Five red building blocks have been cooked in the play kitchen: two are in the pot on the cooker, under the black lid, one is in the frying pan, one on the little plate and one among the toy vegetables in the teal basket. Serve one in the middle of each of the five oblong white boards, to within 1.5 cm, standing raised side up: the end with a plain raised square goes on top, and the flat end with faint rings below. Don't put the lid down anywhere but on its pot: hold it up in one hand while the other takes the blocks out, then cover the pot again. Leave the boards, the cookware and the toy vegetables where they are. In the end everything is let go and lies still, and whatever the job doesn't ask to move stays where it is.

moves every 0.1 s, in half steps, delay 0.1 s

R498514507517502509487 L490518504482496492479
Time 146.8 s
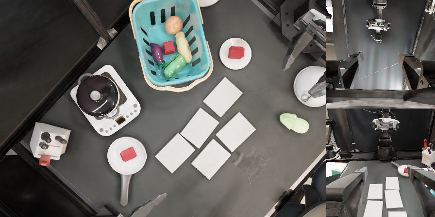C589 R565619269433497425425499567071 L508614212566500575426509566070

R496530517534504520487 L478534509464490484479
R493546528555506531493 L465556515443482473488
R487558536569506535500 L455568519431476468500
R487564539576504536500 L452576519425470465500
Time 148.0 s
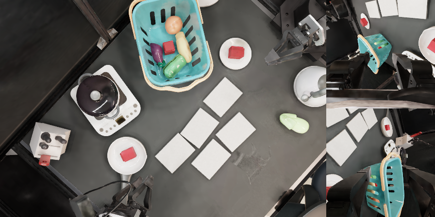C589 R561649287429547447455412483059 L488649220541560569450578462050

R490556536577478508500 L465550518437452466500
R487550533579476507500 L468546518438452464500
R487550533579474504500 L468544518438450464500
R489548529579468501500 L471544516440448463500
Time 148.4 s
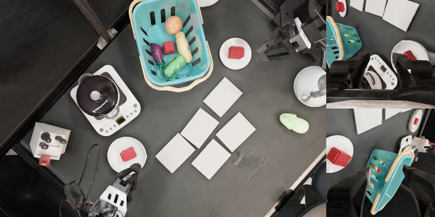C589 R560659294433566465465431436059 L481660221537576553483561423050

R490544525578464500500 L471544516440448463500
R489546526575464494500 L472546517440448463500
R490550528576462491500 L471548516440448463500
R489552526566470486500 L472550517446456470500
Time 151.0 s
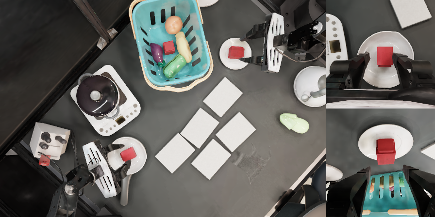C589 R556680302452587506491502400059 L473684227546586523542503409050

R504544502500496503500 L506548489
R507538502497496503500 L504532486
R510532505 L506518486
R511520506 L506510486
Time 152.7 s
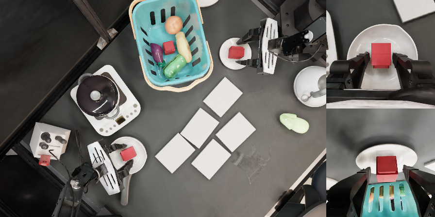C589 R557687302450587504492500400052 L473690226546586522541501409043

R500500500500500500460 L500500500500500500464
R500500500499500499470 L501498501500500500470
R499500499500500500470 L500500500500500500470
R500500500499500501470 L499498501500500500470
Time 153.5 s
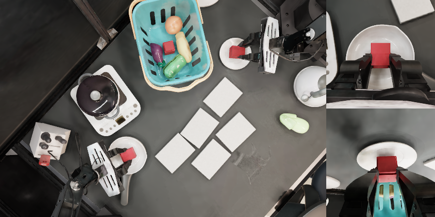C589 R557685302450587503492499400031 L474687225545586522541502409030

R495448491463522512490 L511438506546524524490
R496446493445534514490 L517444504555534531490
R496450490433544512490 L525454504559544538490
R494456487429546508490 L527462503557546540490
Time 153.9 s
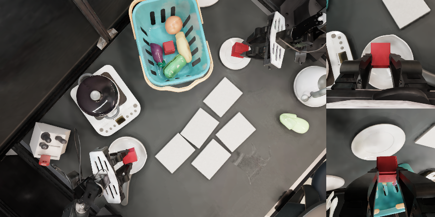C589 R557676301443581489476470408031 L477677226537584540519535408031

R494462481425548503490 L531470504556548541490
R491464478423548502490 L534474505554550542490
R489470467424546496490 L538482503552552542490
R489474461424542490490 L540486502550552544490
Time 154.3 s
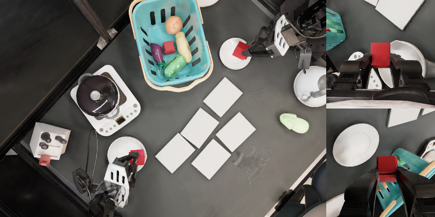C589 R556671298436572471453434441031 L483672227533576556478564426031

R487484455423542483490 L541490504549550545490
R485488454423542478490 L544492504547550546490
R484498452425542474490 L547496504547552549490
R483504451427542469490 L548498505548552551490
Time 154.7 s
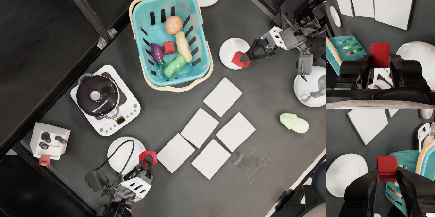C589 R555670291436564458436425483031 L491670227532568566445570454031

R481508452427542467490 L547502504547550552490
R481510449427542467490 L548504502548550553490
R479510447428542465490 L548506502548548553490
R480510445428542465490 L549508504548546553490
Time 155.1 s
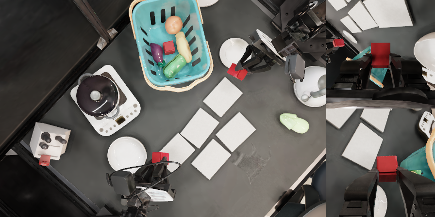C589 R553674282437557448423449537031 L501670226534558574414551500031

R479514441428542465490 L551516503547546555490
R475512436429544467490 L550522501547544558490
R473520438445534472490 L542532502537536550490
R478528439460524480490 L538540503528530542490
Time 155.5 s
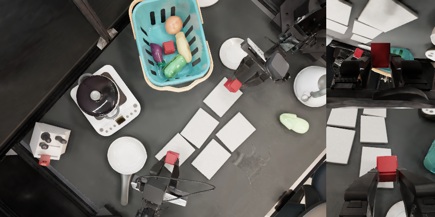C589 R551679272435551443430488570031 L509676225536551578407514534031

R482526459478514488490 L525532507516518523490
R489520473489506497490 L517524509508508512490
R491506484 L512508508
R494496487 L512498508
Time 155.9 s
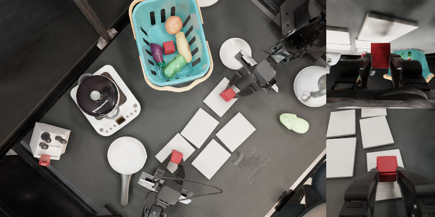C589 R550684268435551444434498575031 L511682225535552578409501541031

R494490487 L511492509
R494488487 L508490509
R494486487 L508490509
R495488488 L508490509
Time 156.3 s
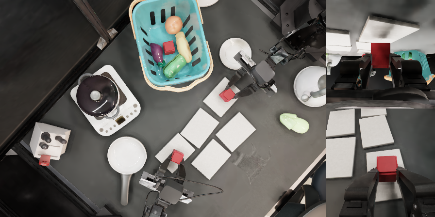C589 R549684268435551444434499575031 L512682225536552578409501541031

R496500490 L505498506
R499510493 L503510503
R499516496 L501514501
R499516499 L501514501
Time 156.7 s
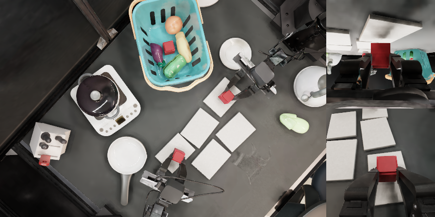C589 R549685266434549443434499575031 L513683225536551578409500542031

R499508499 L501508501
hold
hold
hold
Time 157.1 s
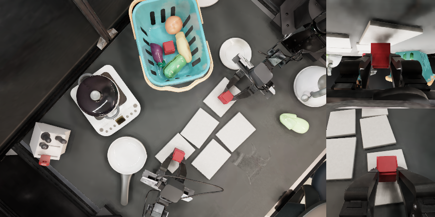C589 R549687266434549443434499575031 L513684226536550578409500542031

hold
hold
R500500500499500499518
R500500500500500500518
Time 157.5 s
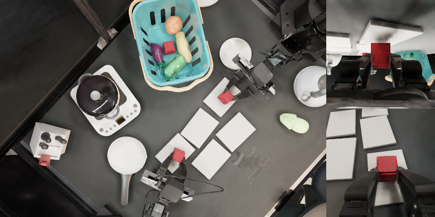C589 R549686266434549443434499575032 L513684226536550578409501542031

R500500500500500500516
hold
hold
hold
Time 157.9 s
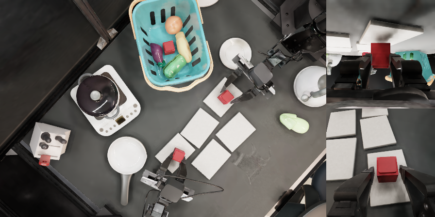C589 R549686266434549443434500575048 L513684226536550578409501542031

hold
R500492500 L496504501
R500484500 L493510501
R500460500497500503500 L489512502
R500440500494500505500 L489512502
R501412501491500511500 L489508499
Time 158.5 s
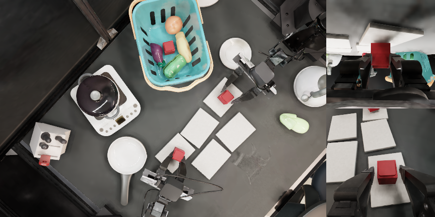C589 R548681266434547442434500575048 L513685226537550578409501542031

R504396504489500515500 L489506499
R504392507489500512500 L490504498
R501396510492502510500 L489506497
R488408522497506506500 L490506495
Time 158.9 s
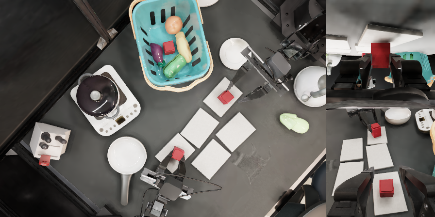C589 R549662266430538439434499575048 L513685226537549579409501542031

R472414531499512501500 L492504497
R448432547503520494500 L492504497
R435448559509526489500 L493504498
R421472571515530478500 L496502498
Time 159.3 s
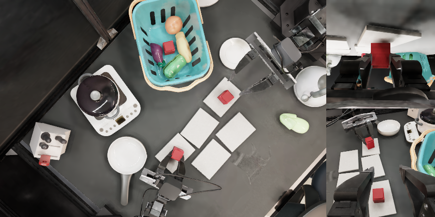C589 R542651273426540447441498581048 L512686226537550579409501542031

R414486578517532471500
R405506589520534460500
R399520594524534452500
R400538593524534443500
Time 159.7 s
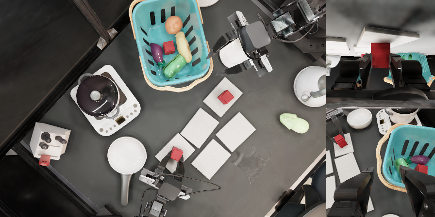C589 R526651287429562468458498591048 L512686226537550579409501542031

R403550593523532439500
R415564582520526439500
R425572573516520440500
R448578553511514450500
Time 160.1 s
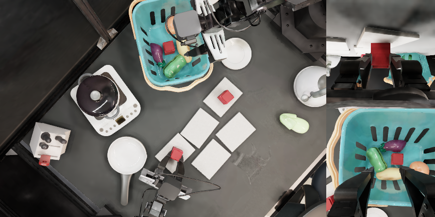C589 R511662300454588488472498596048 L512686226536550578409501542031

R464580538509510459500
R479564522506506473500
R489550512504504483500
R491522508502502493500
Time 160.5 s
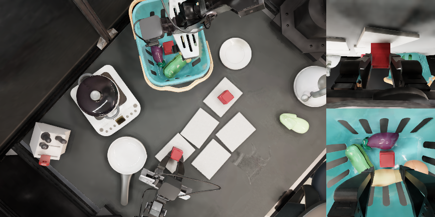C589 R508675304473596494476499597048 L512686226537550578409501542031

R491502508
R491490508
R494488505
R494488508
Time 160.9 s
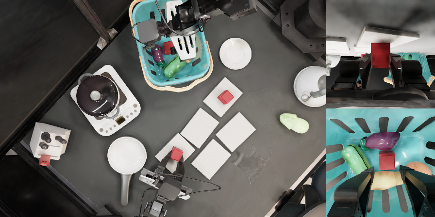C589 R507677304474596495476499597048 L512686226537550579409501542031

R494490505
R497492503
R499492501
R499494501
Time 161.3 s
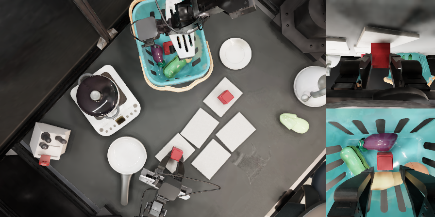C589 R507676305474596495477499597048 L512686226537550579409501542031

hold
R499496501
R499496499
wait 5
R497514497
R495526494500502497500
R496546493
R499564496
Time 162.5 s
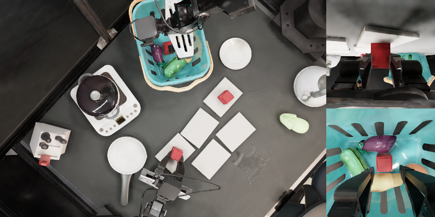C589 R506678305473596495478499598048 L512686226537550579409501542031

R500560494499500499500
R509558498
R513542499
R514532498
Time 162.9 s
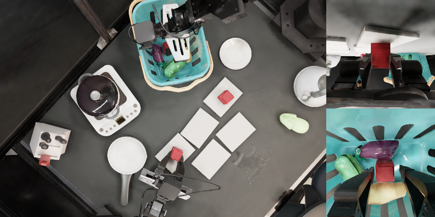C589 R504683305471596494478499598048 L512686226537550579409501542031

R514524498
R513524499
R513522499
R514522498
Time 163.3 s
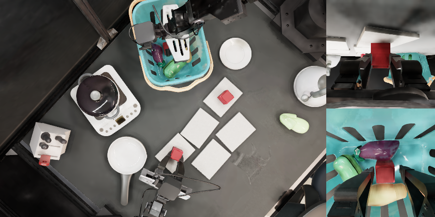C589 R504685305472596494478499598048 L512686226537550579409501542031

R511518498
R506510500
R504506499
hold
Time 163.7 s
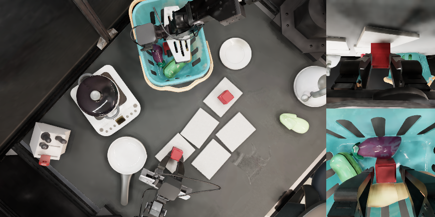C589 R506687305474596495478500598048 L512686226537550579409501542031

hold
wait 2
R500500500501500501460 L500500500500500500518
R500500500501500501460 L499502499500500500518
R499500499500500500466 L500500500500500500515
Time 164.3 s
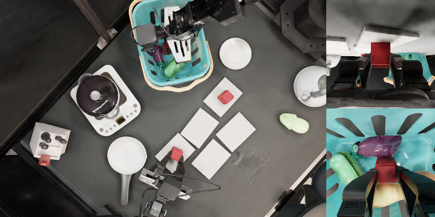C589 R506687305474596495478499598031 L512686226537550579409501542045

R500498497500500500470
R500498500500500500470
R499498499499500501470
hold
R500480500 L499492499
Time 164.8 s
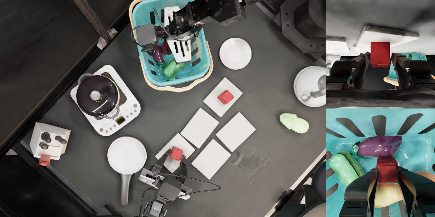C589 R506687305473596495478499598031 L512686226537550579409501542047

R501460499 L500484500
R497420500498500507490 L500462500502500496500
R492386500498500515490 L499448499500498492500
R493356490496496528490 L490440498488492478500
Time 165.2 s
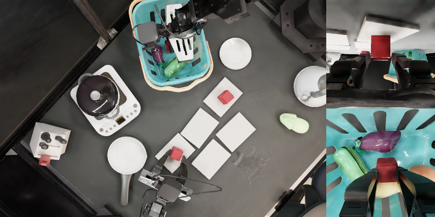C589 R507679305473596494478500598031 L512680226538549579409503541047

R501342480494494535490 L482444495478488466500
R528356450494484535490 L468448497462478458500
R555380426494476529490 L459452496453474457500
R579412396495466524490 L454456493445470460500
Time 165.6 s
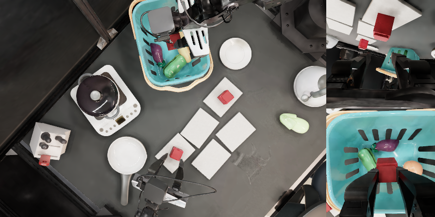C589 R511655297456589488471499596031 L507671224542555572410533527047

R589434384493462519490 L449456495442468466500
R594458377495458512490 L451456496440466476500
R596472376495456510490 L449458497440464481500
R597488375498454507490 L441462497439464498500
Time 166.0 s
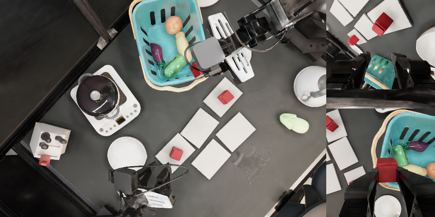C589 R528646276454585473448498585031 L498665222539573556416553489047

R599496373498452504490 L439462498437462505500
R599512373501452501490 L441462497434460516500
R598524376503454497490 L441462497431458522500
R587552387507460493490 L445468496435460529500
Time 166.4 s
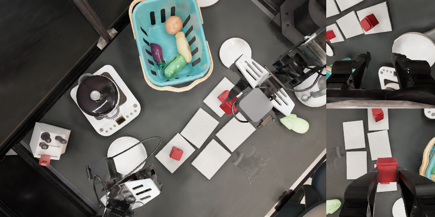C589 R546647254463584461425498567031 L487661220523593529422535449047

R577574398513464491490 L446470497437460532500
R552604426519474485490 L459474502455470527500
R528620450525484483490 L469478504468478521500
R505620476525494483490 L483486508484488512500
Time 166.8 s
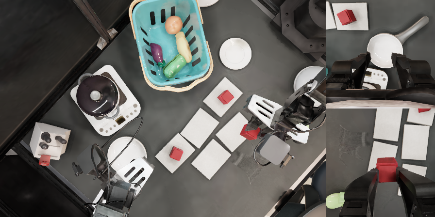C589 R559665241478592466414499552031 L480658218504600501431504428047

R495612488522498486490 L491488511494494505500
R493584493515500489490 L495490512
R493562493509500495490 L497492511
R490540492 L497492511
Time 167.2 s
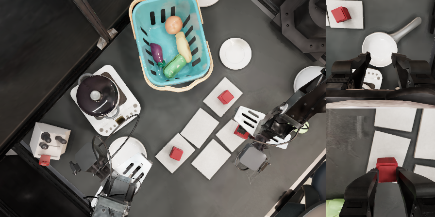C589 R559681241486596477414499551031 L479657218502600498432500427047

R492530491 L495494512
R492514491 L498494510
R493506495 L498498504
R496502496
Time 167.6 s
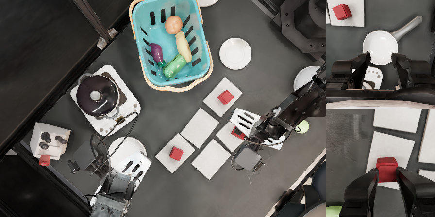C589 R559685240486596477414499551031 L478657219501600499433500426047

R494500497
R494500497
R496500498
R497498497
R497496497
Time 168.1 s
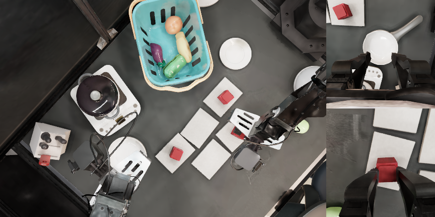C589 R559685240486596477414499551031 L478657219501600499433500426047

R496498498
R497498497
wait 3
R499500501501500499520
R500500500500500500520
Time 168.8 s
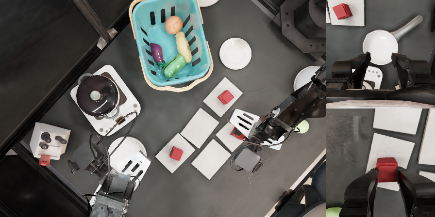C589 R558685239486596477414499551032 L478657219501600499433500426047

R500500503500500500517
hold
hold
hold
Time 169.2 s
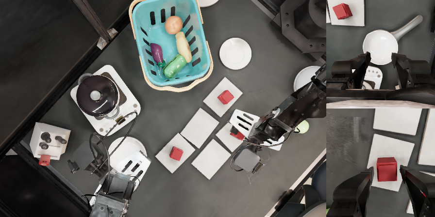C589 R558685239485596477414499551049 L478657219501600499433500426047

hold
R501482501
R501462501
R486422505490504507500
R467390505481508515500
R430378520473520521500
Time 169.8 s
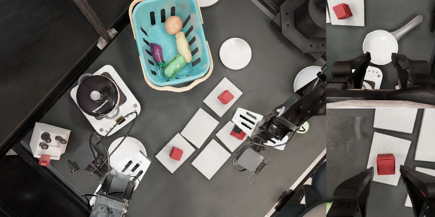C589 R557675240483595474415499552049 L478657219501600499433500426047

R399386537472528523500
R371406551472536523500
R357420556475538523500
R350432557478538523500
